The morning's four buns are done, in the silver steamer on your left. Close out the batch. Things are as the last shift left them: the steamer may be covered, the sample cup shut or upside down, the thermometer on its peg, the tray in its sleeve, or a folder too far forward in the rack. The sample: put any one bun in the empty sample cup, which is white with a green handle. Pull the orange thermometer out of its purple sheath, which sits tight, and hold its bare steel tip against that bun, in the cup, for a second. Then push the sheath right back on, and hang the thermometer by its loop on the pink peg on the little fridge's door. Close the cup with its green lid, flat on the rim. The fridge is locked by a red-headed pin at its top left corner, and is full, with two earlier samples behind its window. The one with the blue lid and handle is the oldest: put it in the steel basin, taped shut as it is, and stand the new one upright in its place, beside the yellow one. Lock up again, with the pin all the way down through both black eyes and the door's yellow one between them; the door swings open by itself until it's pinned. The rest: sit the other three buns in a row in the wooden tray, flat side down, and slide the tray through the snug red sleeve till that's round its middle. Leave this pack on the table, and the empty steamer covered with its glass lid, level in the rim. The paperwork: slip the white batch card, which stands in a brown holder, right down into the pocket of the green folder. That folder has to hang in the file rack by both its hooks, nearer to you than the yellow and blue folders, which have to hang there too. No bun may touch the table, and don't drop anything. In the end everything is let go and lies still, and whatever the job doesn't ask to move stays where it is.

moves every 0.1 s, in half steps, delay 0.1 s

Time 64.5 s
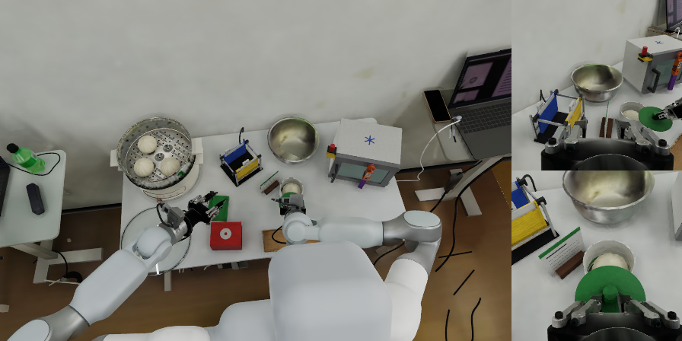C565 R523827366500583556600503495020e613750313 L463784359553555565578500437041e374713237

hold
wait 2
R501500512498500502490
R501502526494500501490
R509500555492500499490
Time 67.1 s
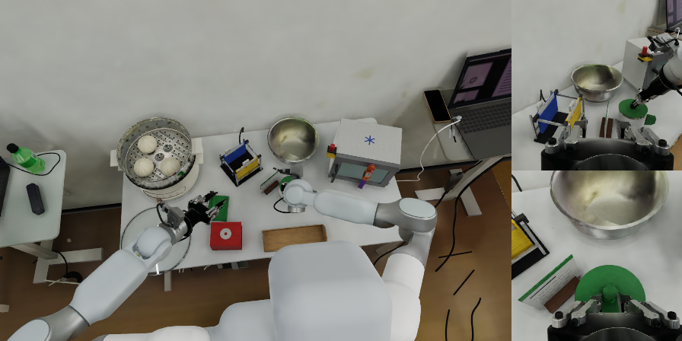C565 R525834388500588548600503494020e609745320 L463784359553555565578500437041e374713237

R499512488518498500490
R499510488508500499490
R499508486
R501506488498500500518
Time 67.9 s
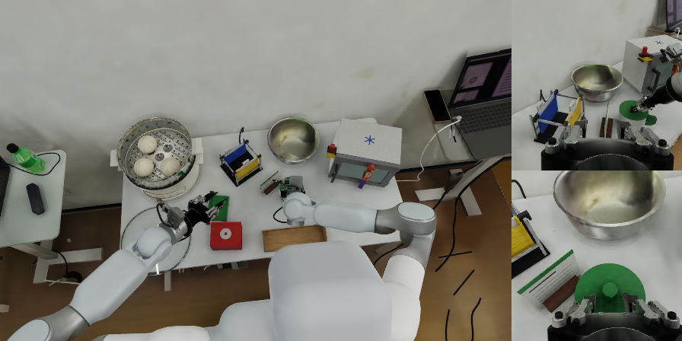C565 R525835386500583556600503495037e609747318 L463784359553555565578500437041e374713237

hold
hold
hold
R500484500 L515502508
R500468500 L531504515502500500500
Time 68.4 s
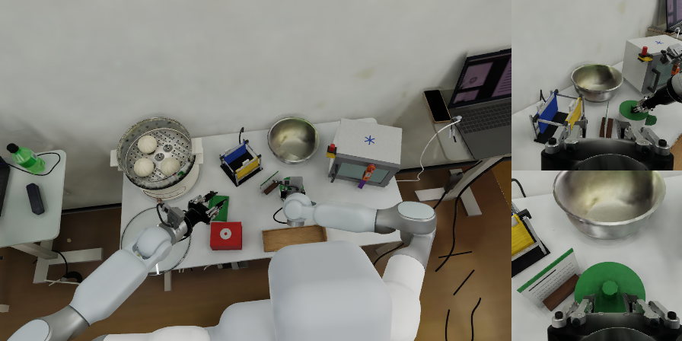C565 R525835386500583555600503495037e610746318 L464784359552555565578500437041e374713239

R524442500500502500489 L567508529502504498500
R546426501500504500489 L592514541502506496500
R582424502502506500483 L606516549504508496500
R605432498502508500489 L606518551504506496500
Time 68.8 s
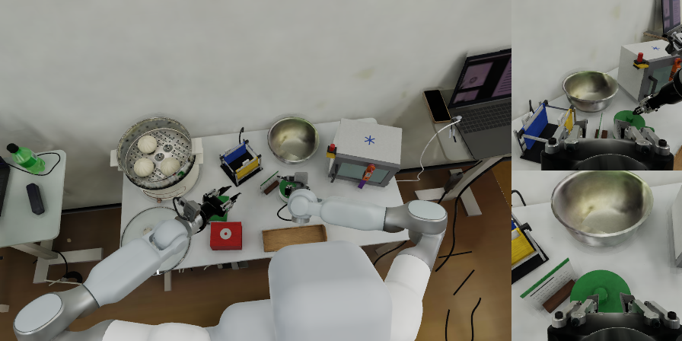C565 R528826385500584555600503494029e614742318 L475785365554553566577500436041e375715251

R621440496502510498493 L607516553502506496500e537546610
R621438496502512498500 L607516553502506496500e544554603
R619438494502512500500 L605514557504506496500
R619436496502510500500e572460419 L607516555504506496500
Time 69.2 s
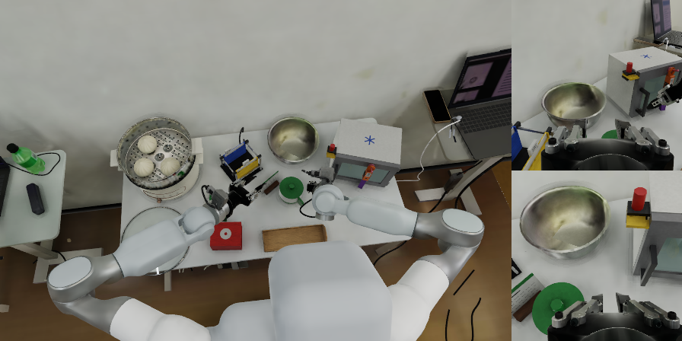C565 R551812383503584555599503489018e631732306 L500788377559549564574501432041e383723277

R621436494502510498500e567462414 L605516559504504496500
R621440492500512500500 L605516557504504496500e572554580
R616444489500512500489 L605516557504506496500e575558570
R615440495502512498489 L605516559503504494500
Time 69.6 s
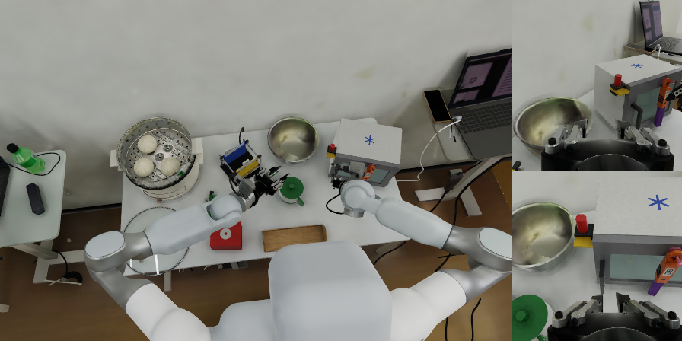C565 R572801381506584554599504483016e643724290 L522791387563545563571501429041e397732295

R585454496502508498487 L605516559502504496500
R560468498502506500494 L605516559504504496500
R526486497 L601514558504504496500e592544545
R512494499 L595518556504504496500e593546537
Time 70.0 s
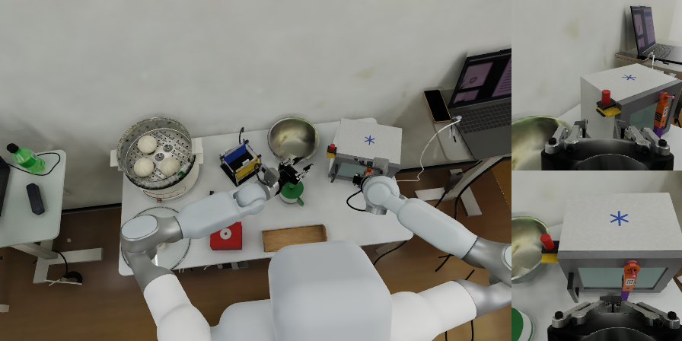C565 R587793381509583555598503479000e649718280 L544793398567542562568501426041e415740308

L566512543
L541510528
L519504516
L508502505
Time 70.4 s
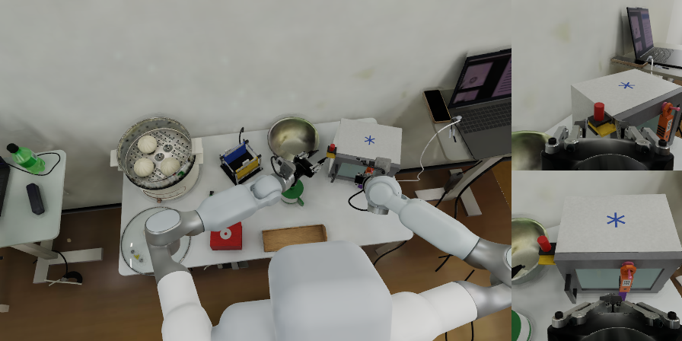C565 R587793381509583555598503479000e649718279 L557795405568540562567501426041e427745313

hold
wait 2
L509504507500502498500
L517508514
L529518529
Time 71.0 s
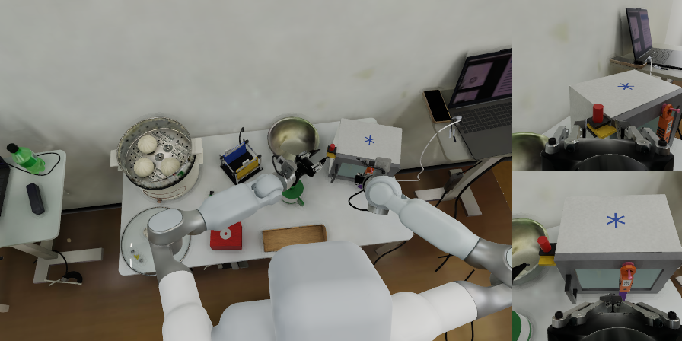C565 R587792381509583555598504479000e649718279 L558796406569539561566501425041e429745313

L538522538
L540524540
L534524542
L525518531
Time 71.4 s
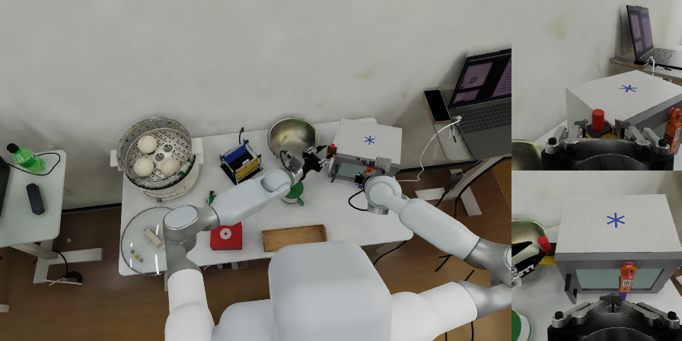C565 R587792381509583555598504479000e649718279 L566800413569539561566500425041e439747316

L516514522
L507508511e516512498
L504504504e506512497
L502500502500500500460
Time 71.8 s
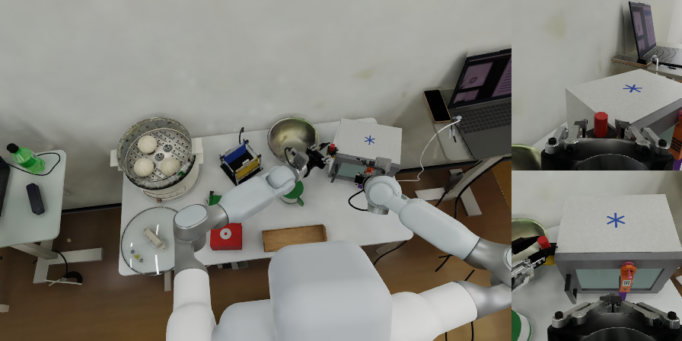C565 R587792381509583555598504479000e649718279 L569802417569539561566501425041e445749317

L504500500500502500460
L504500498500502500471
L502500500500500500482
L502500500500500500482
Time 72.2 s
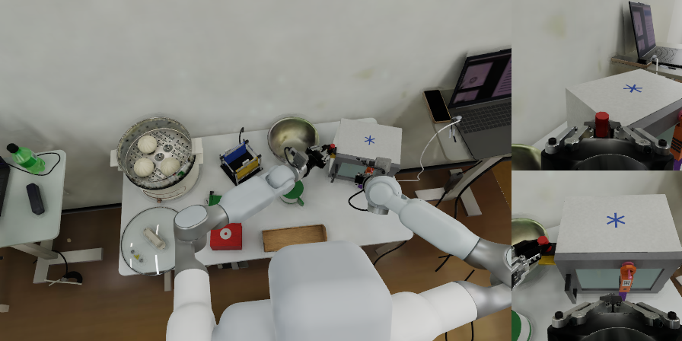C565 R587792381509583555598504479000e649718279 L569802417569539561566501425018e446749317

L502500498500500500482
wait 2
L502482498
L502464498
L502440500
L502430500
L502434500
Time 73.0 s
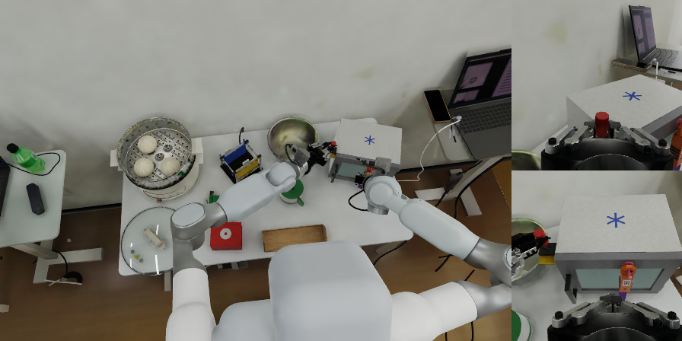C565 R587792381509583555598504479000e649718279 L569795417569540561566501425018e444747318

L500444500
L483470492e475502493
L470488483500498500490e463510486
L442500460498494502490
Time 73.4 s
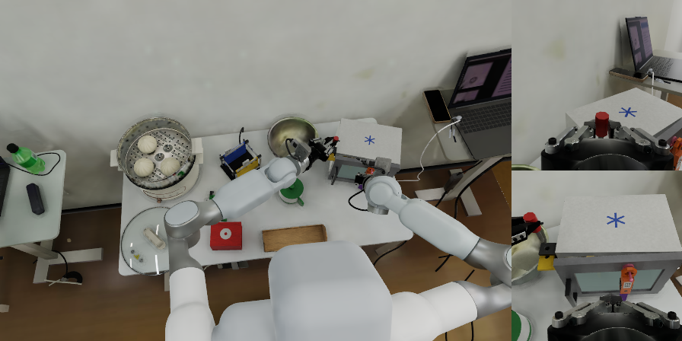C565 R587792381509583555598504479000e649718279 L568786416569539561566501425018e439744318

L424498440498494502490
L413494427498494500490
L411494421496494502490
L412492417496494502490e406516432
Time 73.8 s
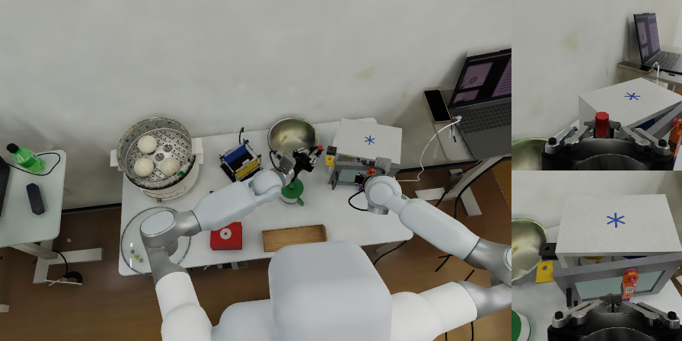C565 R587792381509583555598504479000e649718279 L551787405565542564570501429018e423745310

L412490419498494500490e411518425
L412494419498494500490
L409494421498494502490
L409492421498494502490
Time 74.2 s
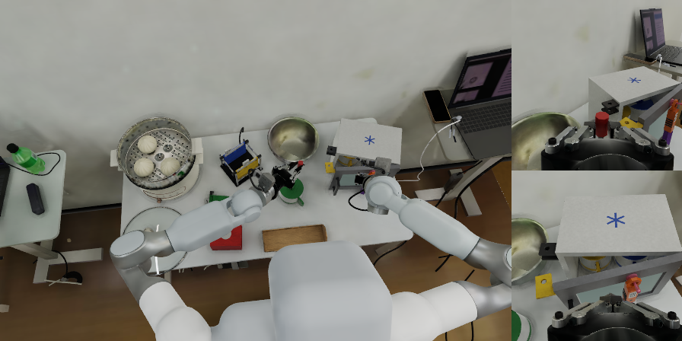C565 R587792381509583555598504479000e649718279 L532786389561544566573501432018e404746296

L407494420496494502490
L413494425496494502490e431488405
L417492429498494502490e439486404
L439494446
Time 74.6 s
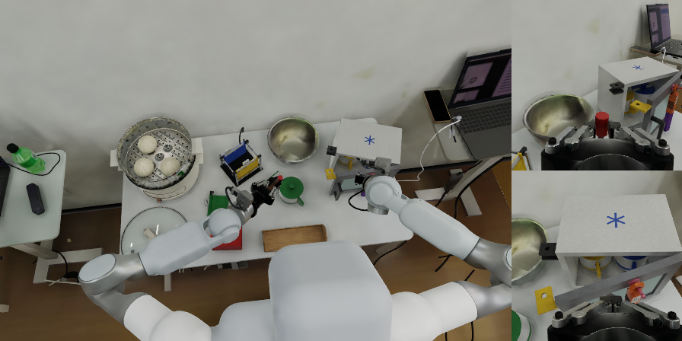C565 R587792381509583555598504479000e649718279 L513785375557546568577501436018e390743279

L461496464498496500490
L483496484
L494498495
L496498502
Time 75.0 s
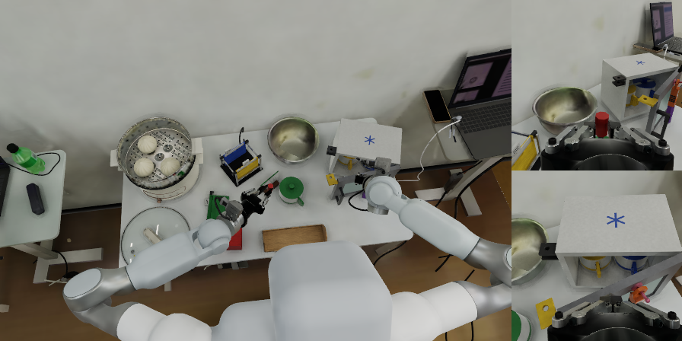C565 R587792381509583555598504479000e649718279 L507785368555547569578500437018e385740270

L496498502
L496498502
L496498502
hold
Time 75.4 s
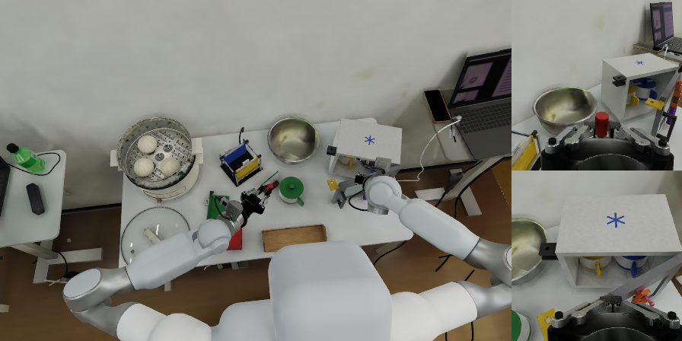C565 R587792381509583555598504479000e649718279 L507785368555547569578500437018e384740270

hold
hold
hold
hold
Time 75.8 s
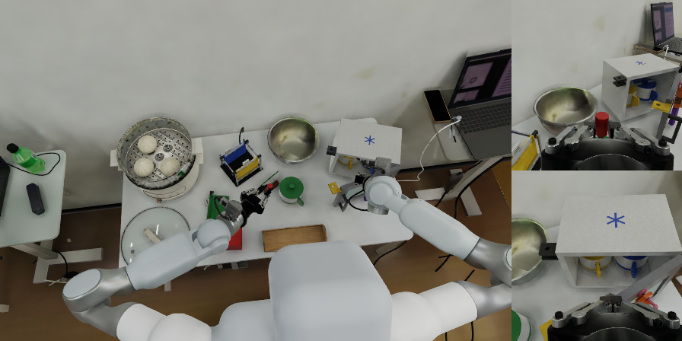C565 R587792381509583555598504479000e649718279 L507785368555547569578500437018e384740270

hold
hold
hold
hold
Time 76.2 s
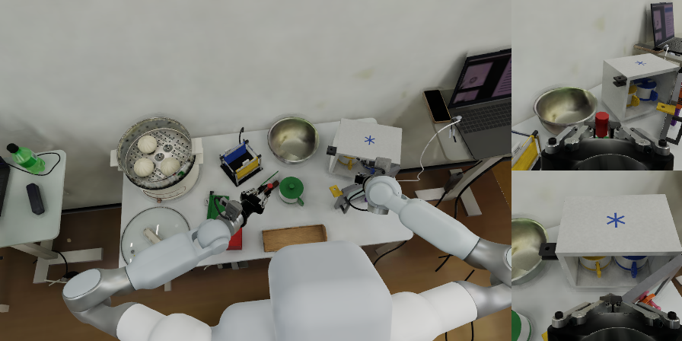C565 R587792381509583555598504479000e649718279 L506785368555547569578500437018e384740270

hold
hold
hold
hold
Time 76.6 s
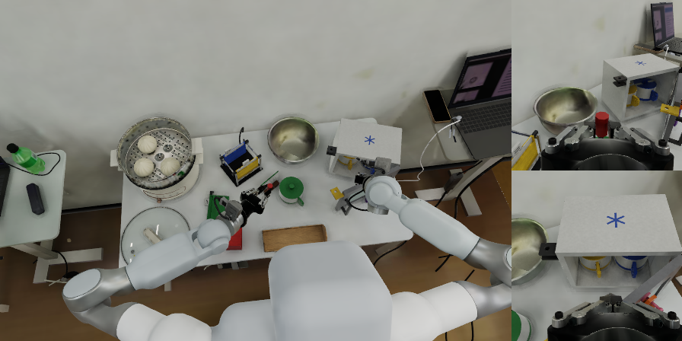C565 R587792381509583555598504479000e649718279 L506785368555547569578500437018e384740270

hold
hold
hold
hold
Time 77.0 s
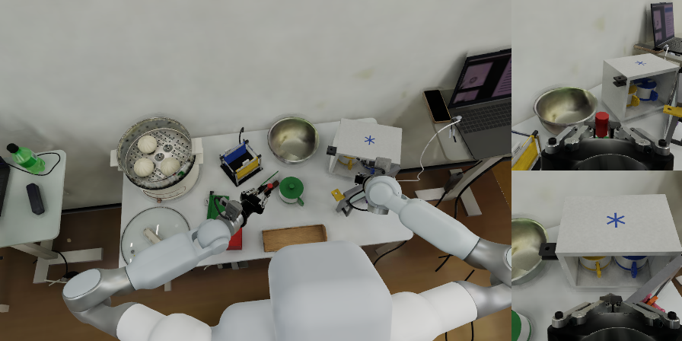C565 R587792381509583555598504479000e649718279 L506785368555547569578500437018e384740270

hold
hold
hold
R492504515
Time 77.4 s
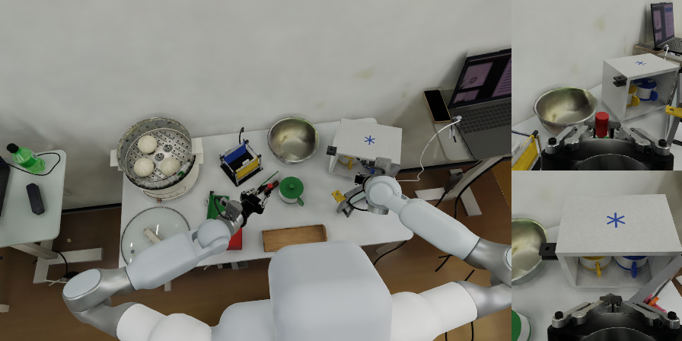C565 R587792381509583555598504479000e649718280 L506785368555547569578500437018e384740270

R485508533
R467514567500502498500
R453520592
R445544585
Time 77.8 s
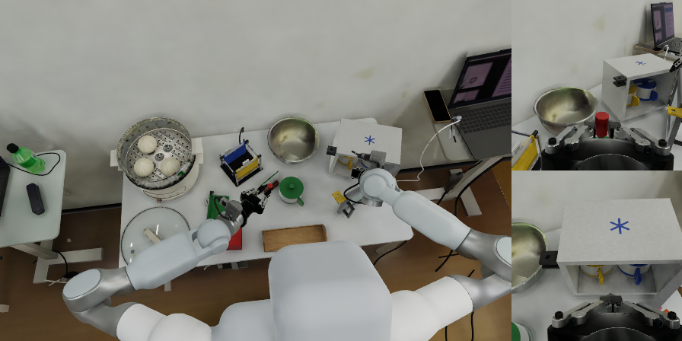C565 R585794389511583554597502477000e645721287 L506785368555547569578500437018e384740270

R455564566
R478584518
R494588479e497538494
R513560431e522520456
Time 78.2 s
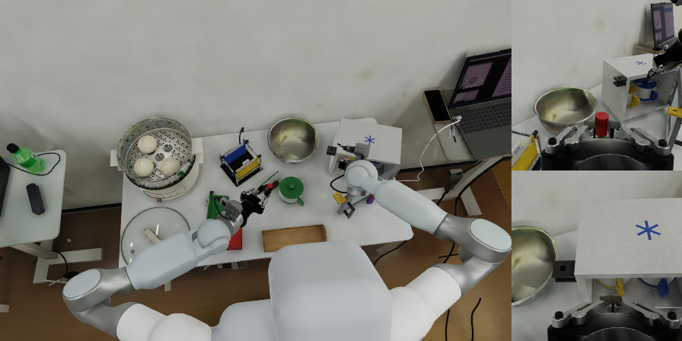C565 R579806399510582556597503478000e639726296 L506785368555547569578500437018e384740270

R518528399
R533504395
R542502398
R554502403
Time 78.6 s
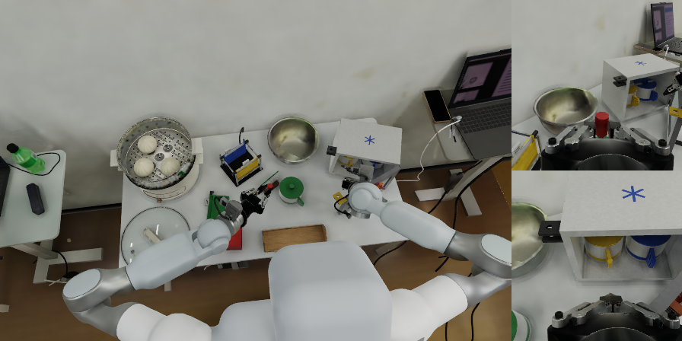C565 R582811382510583555597503478000e645726285 L506785368555547569578500437018e384740270

R564504406
R573504417
R578504421
R586502426
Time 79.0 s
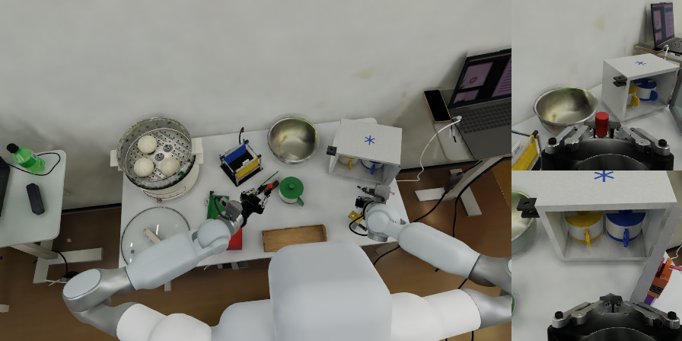C565 R592811365509583555598504479000e652716269 L506785368555547569578500437018e384740270

R591500431
R598500441
R601500450
R586502464e491436453
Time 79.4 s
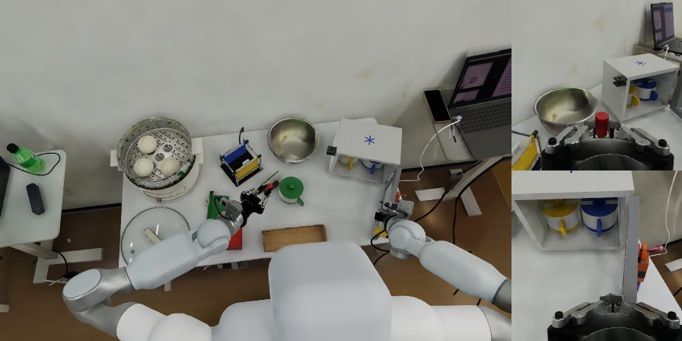C565 R607811354508583555598504479000e653703253 L506785368555547569578500437018e384740270

R571502473e491448473
R527504493498502498514
R497502514500502498506
R451498545500500500513
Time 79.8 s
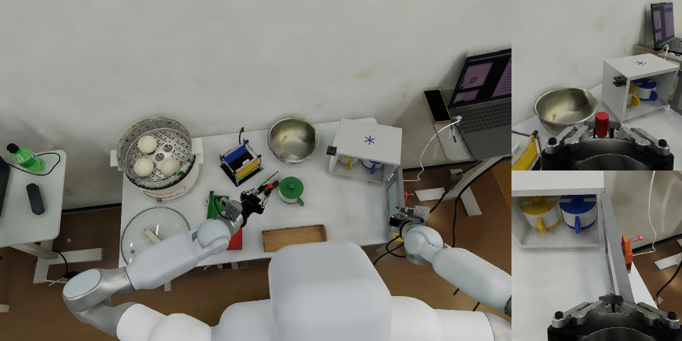C565 R617811350511583555597502477004e652697248 L506785368555547569578500437018e384740270

R427496567500498502508
R411496588502496504510
R416502594502496502505
R449518606504496502507
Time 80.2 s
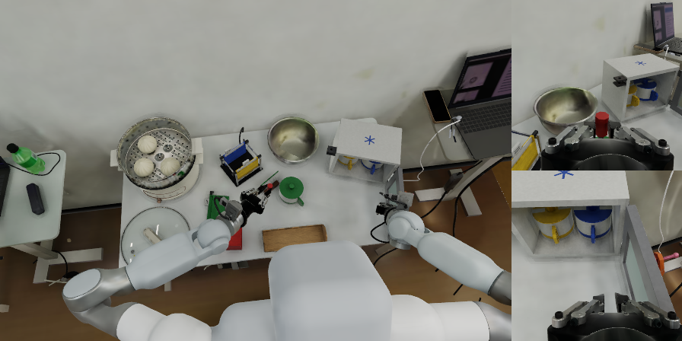C565 R607811362512583554597501477016e653708259 L506785368555547569578500437018e384740270

R485532609502498504505
R519540608500500502513
R526540607502500502511
R528540601502500500515
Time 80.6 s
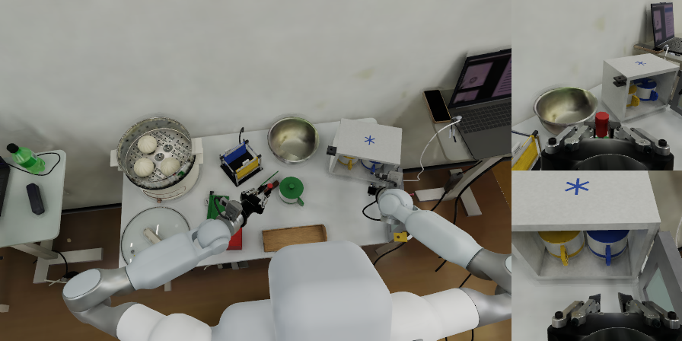C565 R606817383510583554597502478026e650721273 L506785368555547569578500437018e384740270

R529540597500500500510e473560550
R517528574500500502506e476548538
R508524545
R500514518
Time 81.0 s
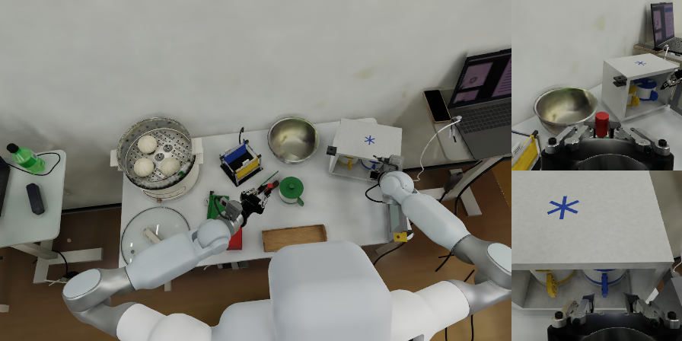C565 R611823399510583555597503478039e646730282 L506785368555547569578500437018e384740270

R499504508
R498500504
R500500504
R498500504
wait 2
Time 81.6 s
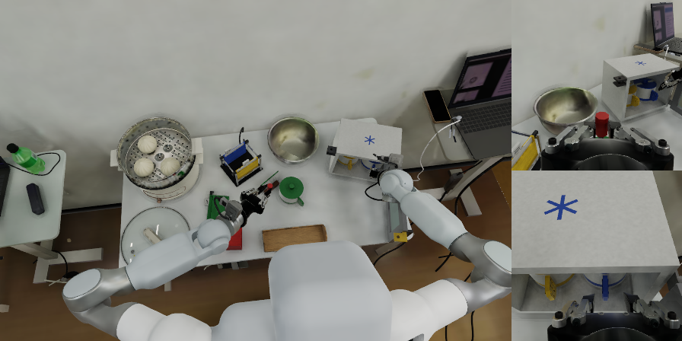C565 R612824400510583554597503478039e645731283 L506785368555547569578500437018e384740270

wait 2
R497510506
R495520512498502498500
R496538522
R495548528
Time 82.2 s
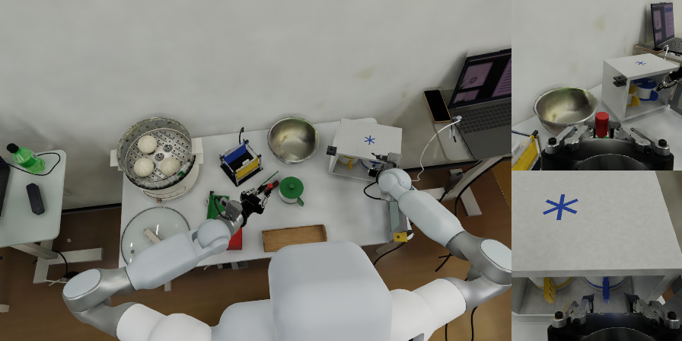C565 R612826402511583554597502477039e644733285 L506785368555547569578500437018e384740270

R501552528
R503552526
R502542520
R501532512
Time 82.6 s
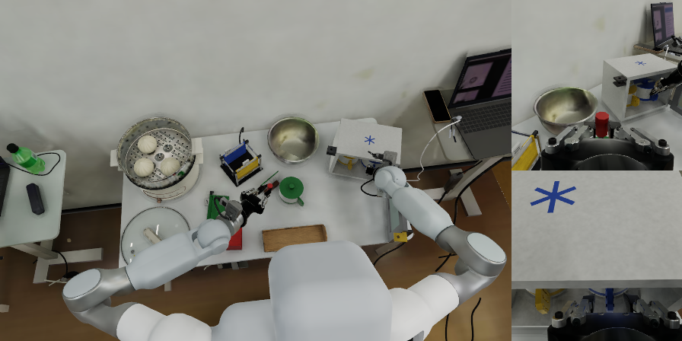C565 R612835409511583554597502477039e640738290 L506785368555547569578500437018e384740270

R499518506
R500508500
R500504498500500500462
R500504498500500500462
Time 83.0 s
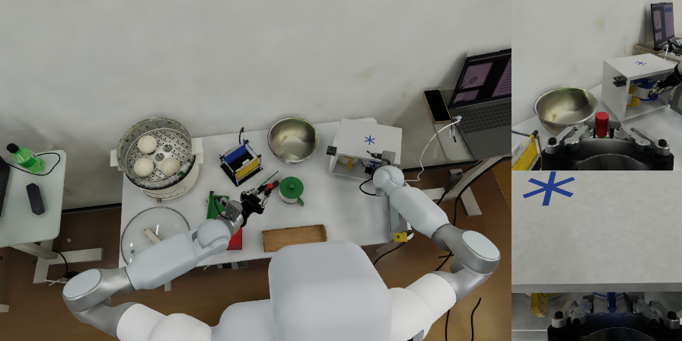C565 R612838410511583554597502477033e638740292 L506785368555547569578500437018e384740270

R502504498500500500473
R502504498500502500491
R502504498498502500490
R500504496498500500490
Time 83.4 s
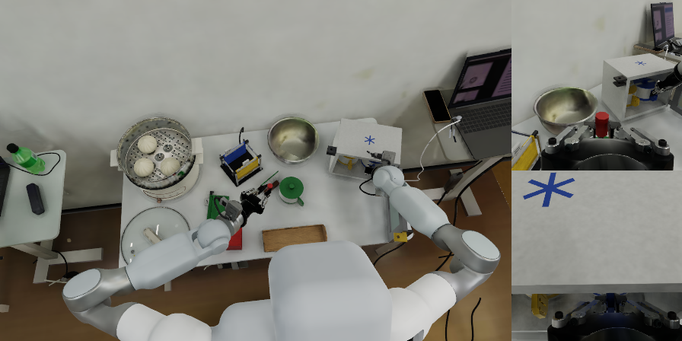C565 R612838410511583554597502477011e638740292 L506785368555547569578500437018e384740270

R500504498
R500504498
R500504496
R500504496
R500504496
R500504496
R500504496
R500504496
R500504496
R500504496
R500504496
R500504496
R500504496
R500492496
R501480494
R493478467
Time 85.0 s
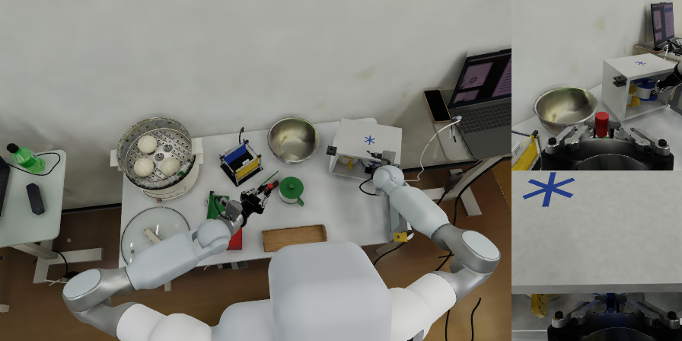C565 R612838410511584553597502477011e638739291 L506785368555547569578500437018e384740270

R487478444
R483484426
R486486422
R486488420
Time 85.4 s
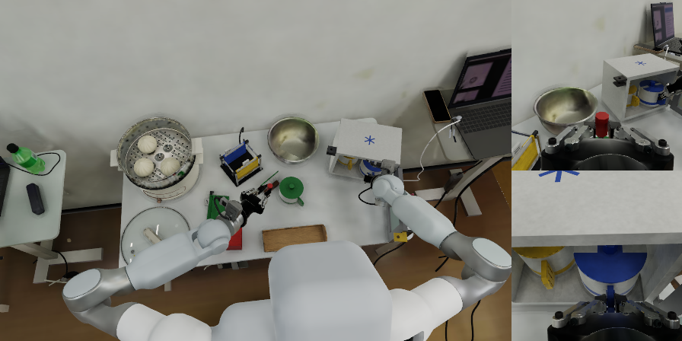C565 R609836398511584553597502477011e643736285 L506785368555547569578500437018e384740270

R486488420
R486488418
R486486420
R475484423
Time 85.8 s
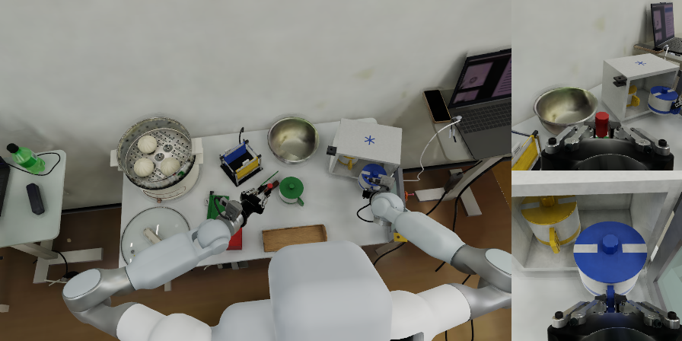C565 R605834382511584553597502477011e647730277 L506785368555547569578500437018e384740270

R463482426
R428474453
R404466478498500502490
R380460498e477560530
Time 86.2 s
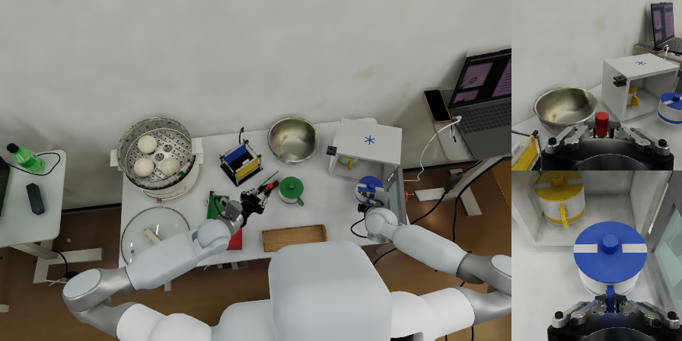C565 R597832368513585552597500475011e649728274 L506785368555547569578500437018e384740270

R373456507502496504490e468572537
R371464507499496506490
R370464515499496506490
R375458540501498506490
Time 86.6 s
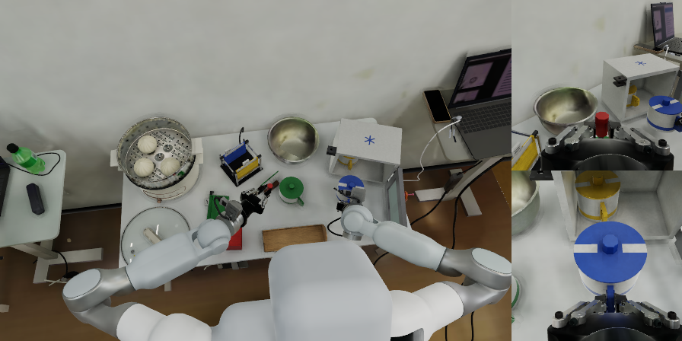C565 R576826368513586550597500476011e642740283 L506785368555547569578500437018e384740270

R378460554499498506490
R387462569
R390462577501498506490
R395464582499498506490
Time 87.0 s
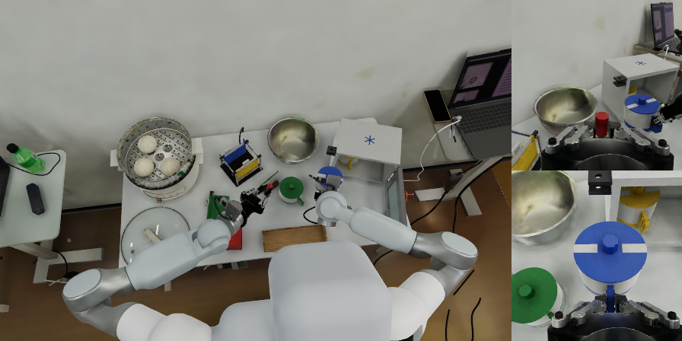C565 R555821377511587548597501476011e628751298 L506785368555547569578500437018e384740270

R403464587
R409466591500498504490e415486584
R412468592e415474582
R433468606500500502490
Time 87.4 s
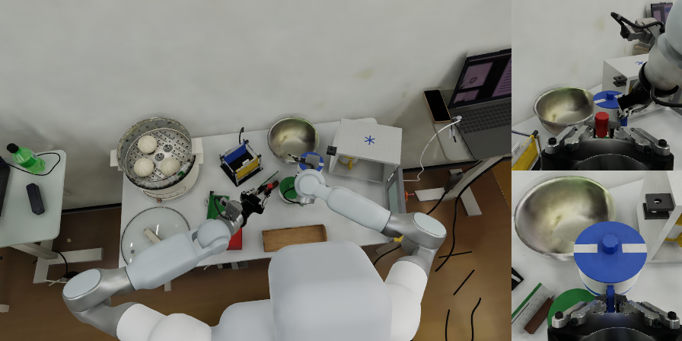C565 R538817392509589546597502477011e612753312 L506785368555547569578500437018e384740270

R445474611
R462482615500500502490
R474486618e431458551
R484490617500502502490e431452549
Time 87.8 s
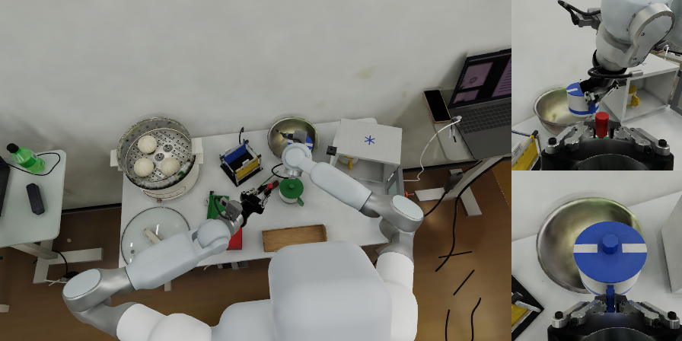C565 R530816413508589544598502478011e597749324 L506785368555547569578500437018e384740270

R491492616
R491518592500502502490
R489544565
R493562531
